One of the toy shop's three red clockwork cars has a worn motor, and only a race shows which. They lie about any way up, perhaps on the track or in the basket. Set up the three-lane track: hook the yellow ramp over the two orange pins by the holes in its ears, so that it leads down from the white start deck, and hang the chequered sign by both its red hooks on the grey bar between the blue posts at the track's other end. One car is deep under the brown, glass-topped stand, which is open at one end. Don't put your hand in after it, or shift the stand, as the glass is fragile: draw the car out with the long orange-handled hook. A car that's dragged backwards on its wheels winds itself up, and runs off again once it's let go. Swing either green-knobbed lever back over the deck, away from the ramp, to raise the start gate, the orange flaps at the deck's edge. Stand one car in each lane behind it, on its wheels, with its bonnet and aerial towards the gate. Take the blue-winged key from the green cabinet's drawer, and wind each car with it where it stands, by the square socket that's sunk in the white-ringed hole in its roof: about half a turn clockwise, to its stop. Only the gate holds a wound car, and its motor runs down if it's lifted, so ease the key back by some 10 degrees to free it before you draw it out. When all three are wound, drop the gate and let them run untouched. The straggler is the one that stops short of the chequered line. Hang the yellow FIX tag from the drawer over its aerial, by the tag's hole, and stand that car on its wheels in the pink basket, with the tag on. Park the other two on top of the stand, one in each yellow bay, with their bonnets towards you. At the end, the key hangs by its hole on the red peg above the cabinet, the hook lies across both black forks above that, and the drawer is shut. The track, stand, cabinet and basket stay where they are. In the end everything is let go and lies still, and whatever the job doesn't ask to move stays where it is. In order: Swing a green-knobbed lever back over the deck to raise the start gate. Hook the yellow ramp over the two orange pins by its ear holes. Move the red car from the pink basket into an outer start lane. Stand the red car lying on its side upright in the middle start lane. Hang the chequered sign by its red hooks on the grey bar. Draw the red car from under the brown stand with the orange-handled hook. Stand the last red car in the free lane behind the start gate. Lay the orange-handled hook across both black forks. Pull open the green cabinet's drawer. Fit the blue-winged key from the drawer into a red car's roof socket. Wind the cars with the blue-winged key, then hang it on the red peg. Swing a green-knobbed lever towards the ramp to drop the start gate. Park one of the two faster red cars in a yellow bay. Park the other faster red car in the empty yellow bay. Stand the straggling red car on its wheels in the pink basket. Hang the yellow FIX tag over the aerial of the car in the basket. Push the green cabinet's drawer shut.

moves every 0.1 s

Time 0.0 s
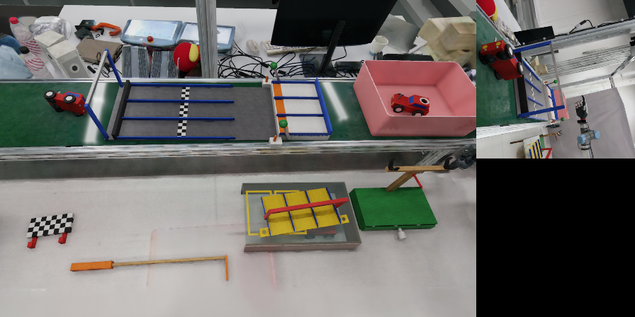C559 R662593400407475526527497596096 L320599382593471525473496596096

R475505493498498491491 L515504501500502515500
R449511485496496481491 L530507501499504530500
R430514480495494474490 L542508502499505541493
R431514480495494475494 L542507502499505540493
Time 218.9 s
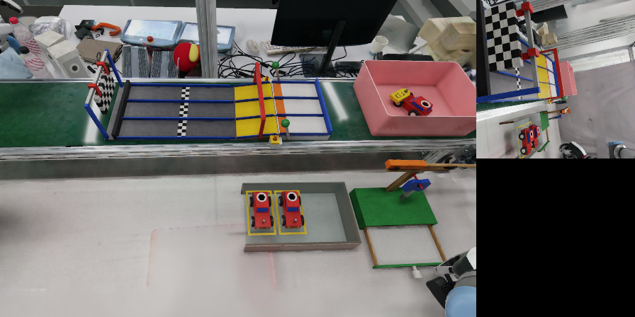C559 R635677276479593531597516520000 L377590388598484512488500599055

R513563470507518510500
R510565483504511506500
R505557498502504502500
R501547502
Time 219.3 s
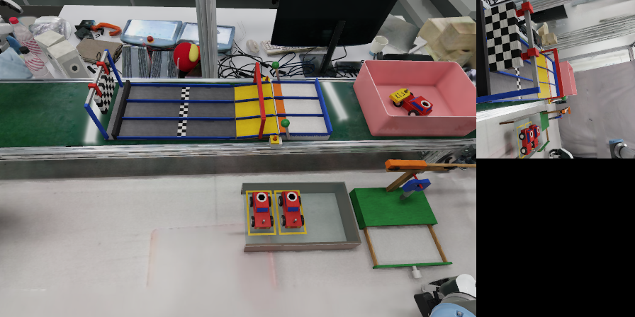C559 R639702268476588541597524504000 L377590388598484512488500599055

R499525504
R499510502
hold
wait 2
R499500508
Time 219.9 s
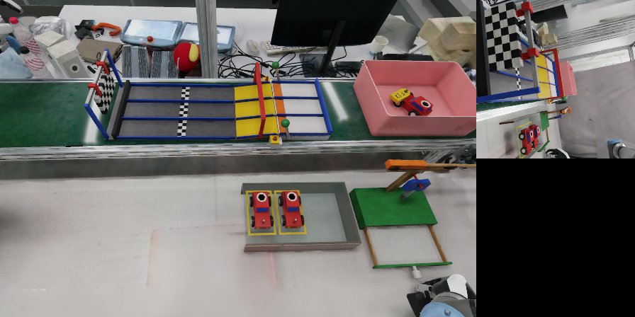C559 R638706269476588541597524504000 L377590388598484512488500599055

R499500515
R499500525
R499500528
R499500533
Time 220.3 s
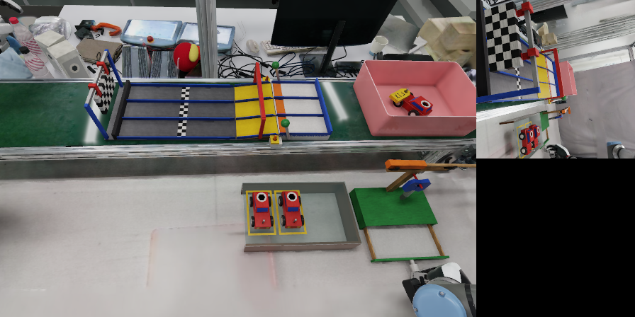C559 R638706278476588541597524504000 L377590388598484512488500599055

R498500534
R498500536
R498500536
R499500534
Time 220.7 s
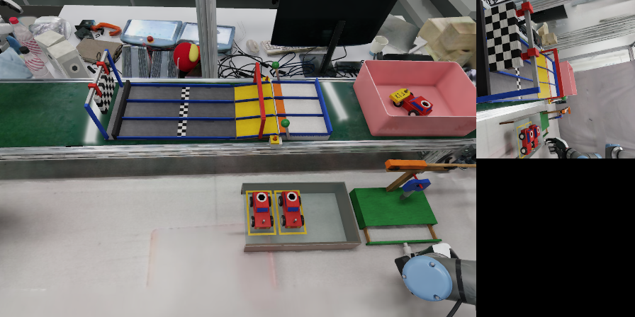C559 R638706290476588541597524504000 L377590388598484512488500599055

R499500532
R499501524
R499501518
R499501512
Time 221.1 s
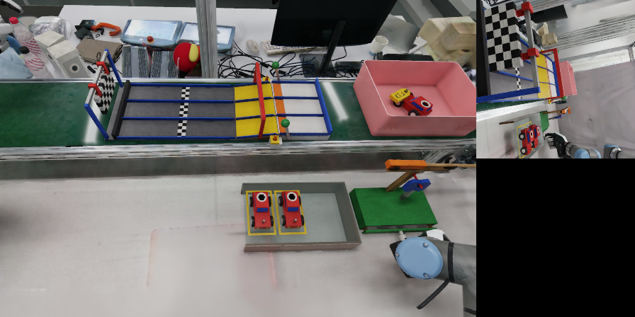C559 R637706299476588541597524504000 L377590388598484512488500599055

R499500511
R499500507
R500500503
hold
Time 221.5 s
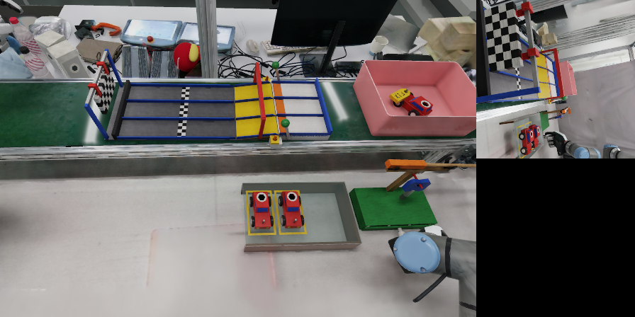C559 R637706301476588541597524504000 L377590388598484512488500599055

hold
R500497494
R500494488
R501482479
R502473475
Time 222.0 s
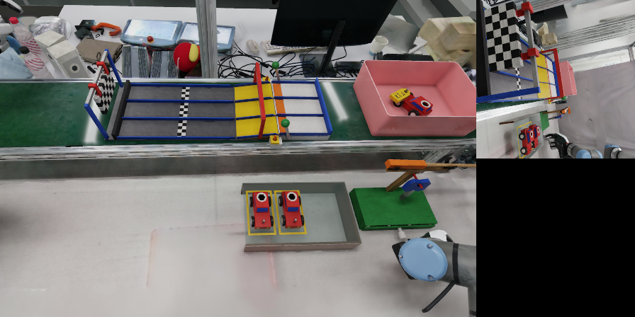C559 R637702296476588542597524504000 L377590388598484512488500599055

R502465472500500500527
R502465471500500500527
R501464471500500500540
R502464471500500500539
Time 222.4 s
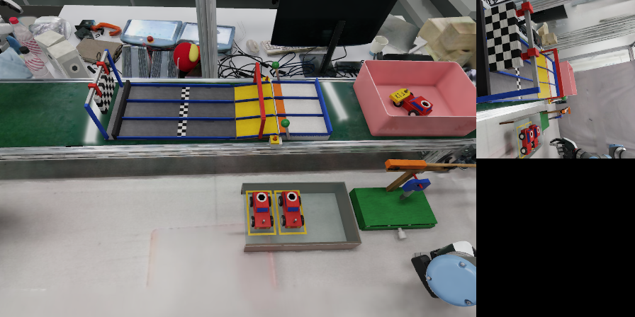C559 R638690287476588542597524504029 L377590388598484512488500599055

R501477482500500500525
R501491492500500500510
R500500500500501500506
R500500500500501500505
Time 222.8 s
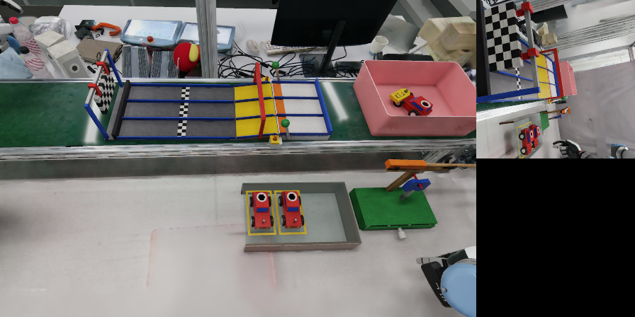C559 R638685282476588542597524504049 L377590388598484512488500599055

R500500500499500500505
R500501499499500500505
R500501500500500500505
R501500500500501500505
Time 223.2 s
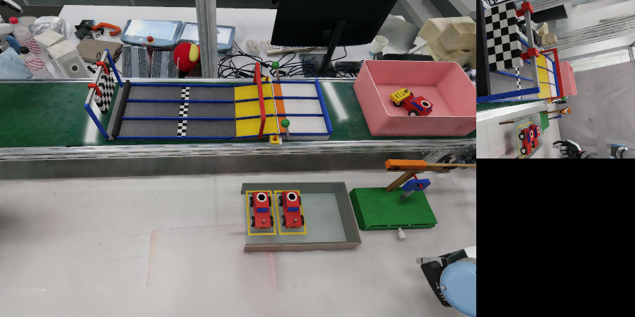C559 R638685282476588542597525504049 L377590388598484512488500599056

R500500500500500500505
R501500500500500500505
R500500500500500500505
R500500500500500500505
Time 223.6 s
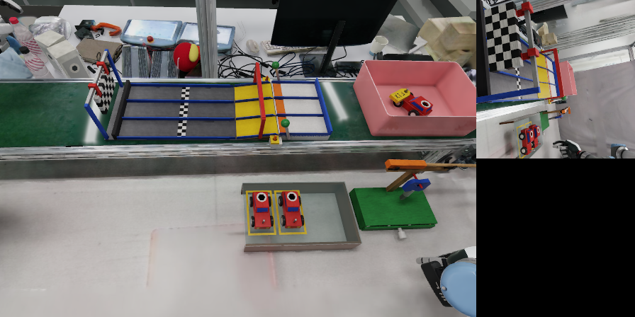C559 R638685282476588541597524504049 L377590388598484512488500599056

R500500500500500500505
R500500500500500500505
R500500500500500500505
R500500500500500500505
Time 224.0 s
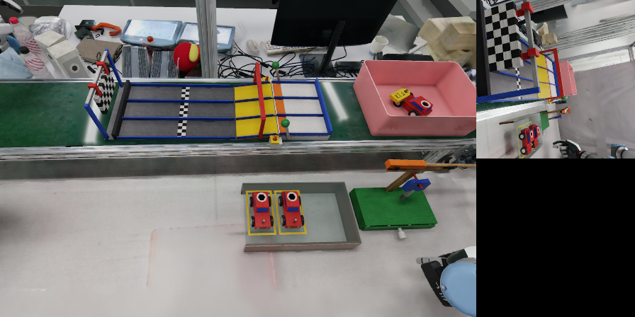C559 R638685282476588541597524504049 L377590388598484512488500599056

R500500500500500500505
R500500500500500500505
R500500500500500500505
R500500500500500500505
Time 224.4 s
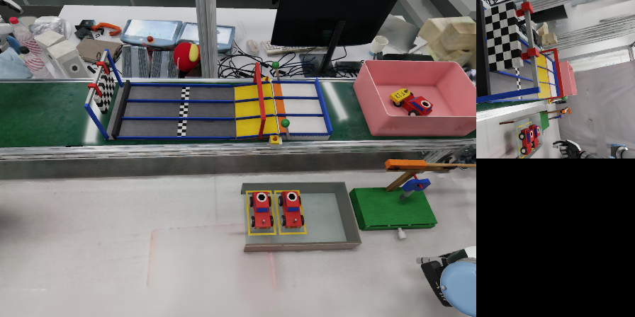C559 R638685282476588542597525504049 L377590388598484512488500599056

R500500500500500500505
R500500500500500500505
R500500500500500500505
R500500500500500500505
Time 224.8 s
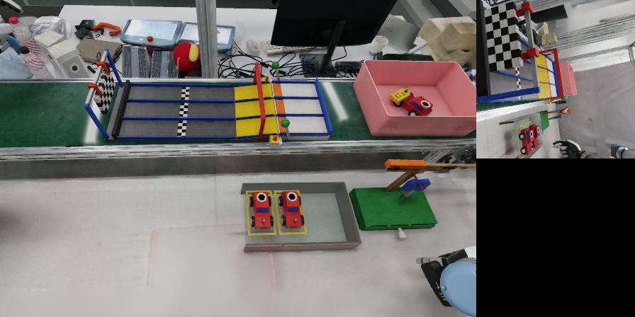C559 R638685282476588542597525504049 L377590388598484512488500599056

R500500500500500500505
R500500500500500500505
R500500500500500500505
R500500500500500500505
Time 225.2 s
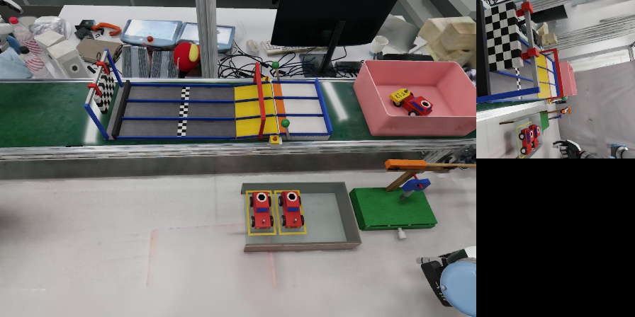C559 R638685282476588542597525504049 L377590388598484512488500599056

done
